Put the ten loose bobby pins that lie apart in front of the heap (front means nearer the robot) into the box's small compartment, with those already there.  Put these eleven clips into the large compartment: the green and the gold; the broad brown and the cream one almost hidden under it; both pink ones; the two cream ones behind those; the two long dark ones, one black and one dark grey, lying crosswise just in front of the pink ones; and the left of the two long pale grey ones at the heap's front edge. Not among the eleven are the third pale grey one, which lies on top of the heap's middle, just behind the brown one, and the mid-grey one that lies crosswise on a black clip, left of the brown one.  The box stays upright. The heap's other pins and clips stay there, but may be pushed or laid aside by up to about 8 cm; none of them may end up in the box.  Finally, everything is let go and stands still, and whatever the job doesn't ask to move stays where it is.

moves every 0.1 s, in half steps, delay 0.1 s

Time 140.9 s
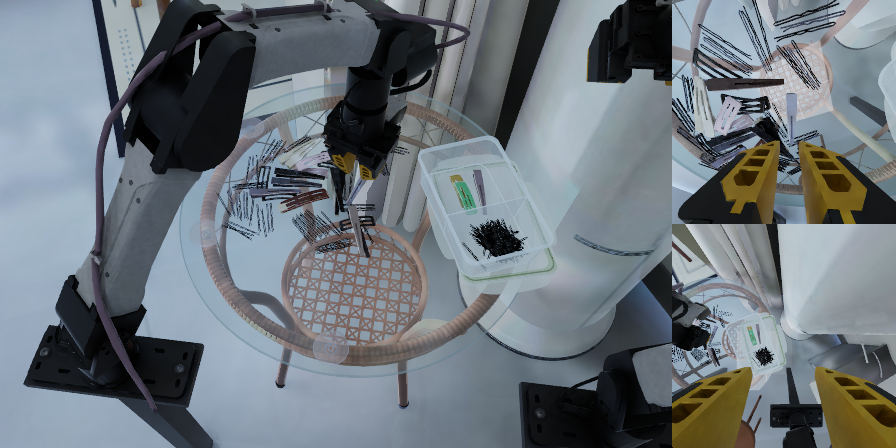C557 R577600362507589545599497490060 L507662381496600497587502451018

L445412483515550487514
L424448474508552494514
L417478471504554499506
L419492470506556501500
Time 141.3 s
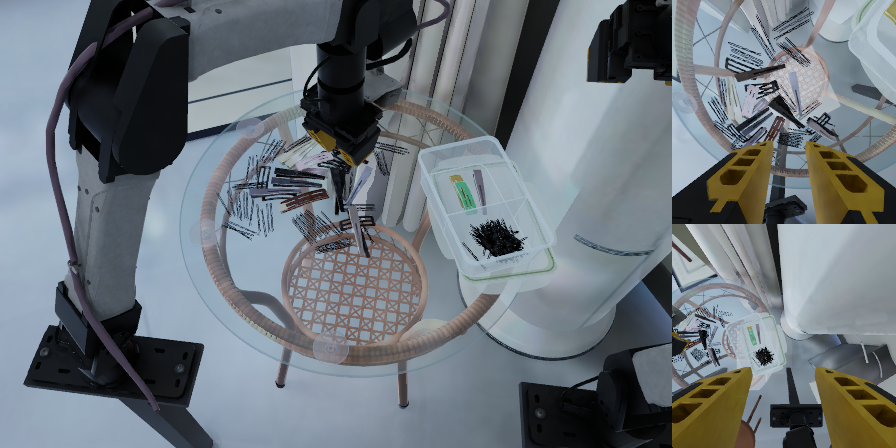C557 R577600362507589545599497490060 L500650378501600502574500433032

L426498470506556501500
L433502472506558498500
L446514480506556498500
L454524484504556499500
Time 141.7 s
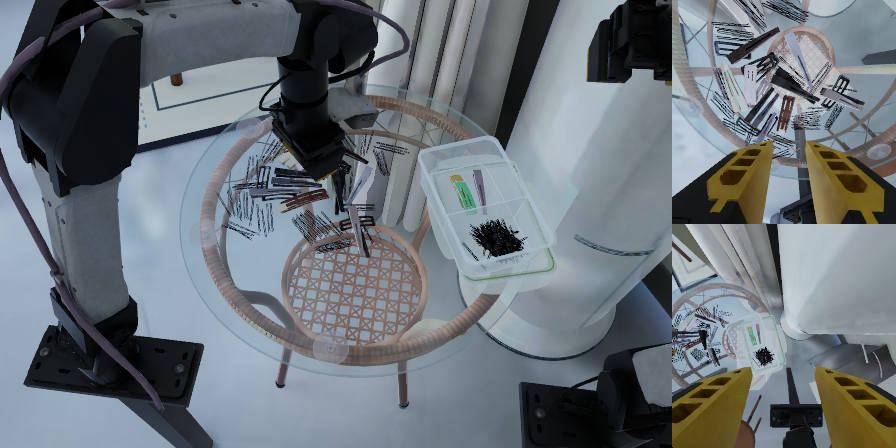C557 R577600362507589545599497490060 L489652374501600502555501416032

L469530488503542500500
L477528489501528502500
L484520492500516503500
L485518493498508501500
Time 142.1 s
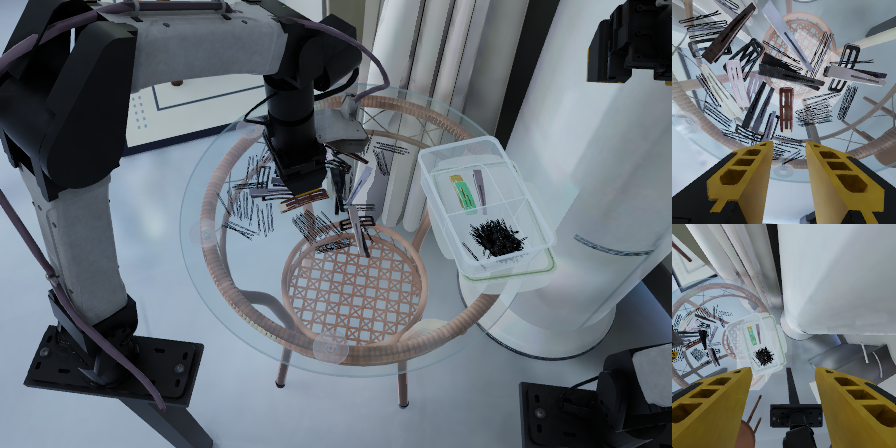C557 R577600362507589545599497490060 L486658372501600501538501407032

L485520493
L484524492498504504500
L484526492496504505500
L485528493496502505500
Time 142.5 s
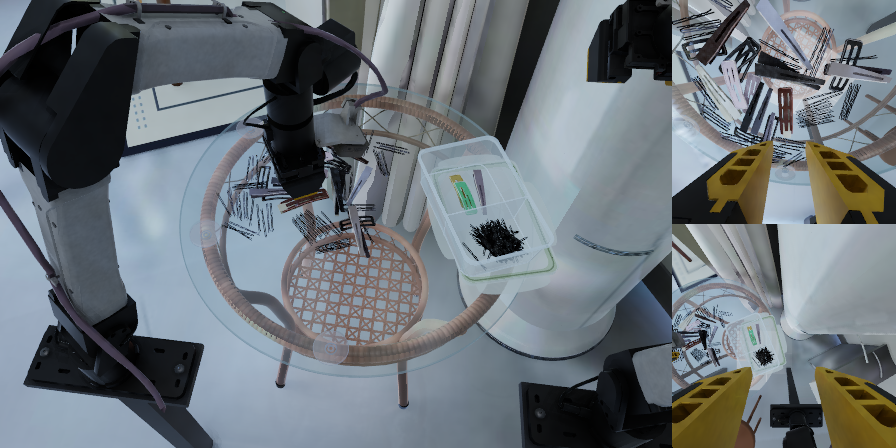C557 R577600362507589545599497490060 L486659372501600502536501407032

L484530492496502505500
L483526490496502505500
L484518492
L487514492
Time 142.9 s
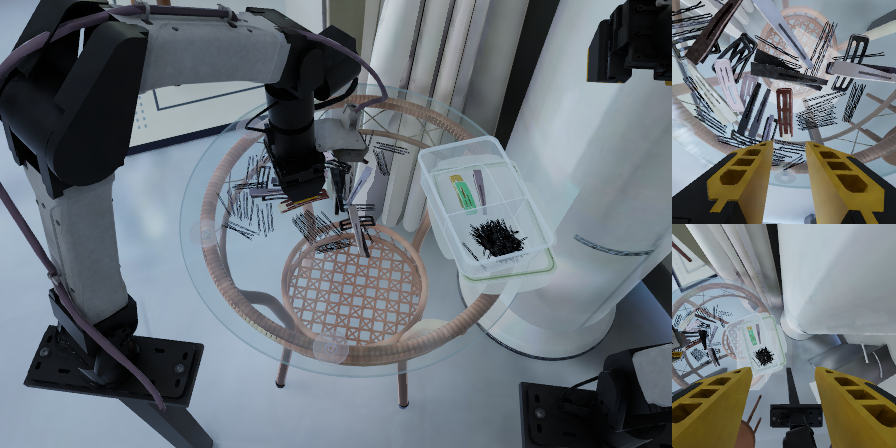C557 R577600362507589545599497490060 L486661372500600501535501406032

L487514492
L485514493
L485514493
L487514492
L487514492
L485514493
L485514493
L487514492
L487514492
L485514493
L485514493
L487514492
L487514492
L487514492
L487514492
L485514493
L488510494
L492504499
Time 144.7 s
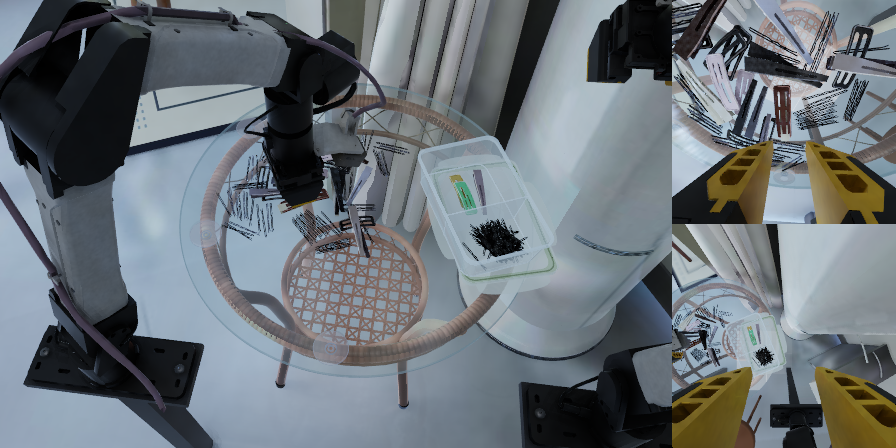C557 R577600362507589545599497490060 L485663371499600500535500406032

L493502500
L493502500
L493502500
L493502500
L510504503
L526506506500498500500
L538506512
L547498523503494498500
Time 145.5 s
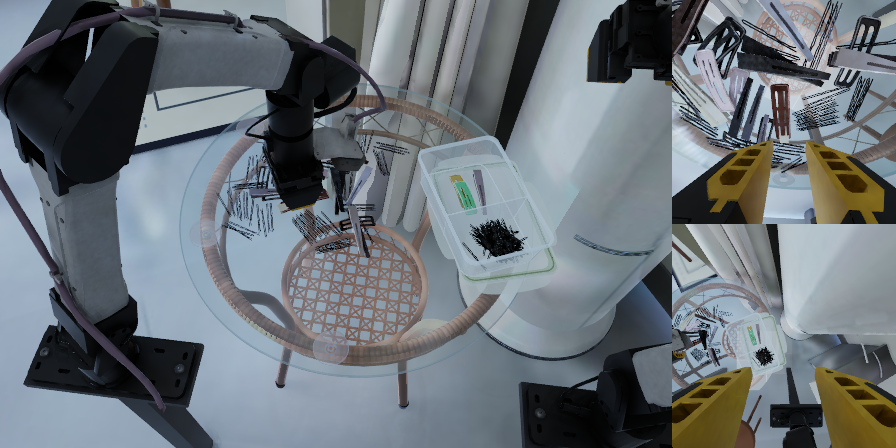C557 R577600362507589545599497490060 L485665371497600498535499406032

L548498525505494496500
L542504524505494496500
L531504515503494498500
L523506511505496496500
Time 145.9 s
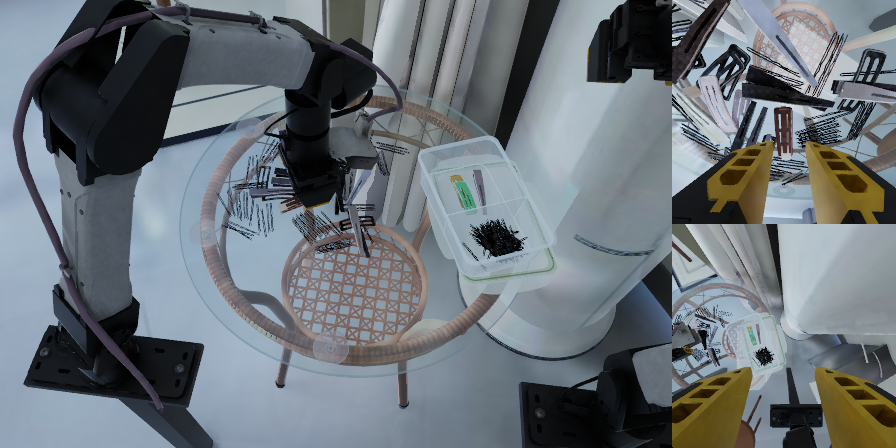C557 R577600362507589545599497490060 L489668374497600497536499407032

L520506510506496495500
L518508507505496496500
L510510500
L506514498
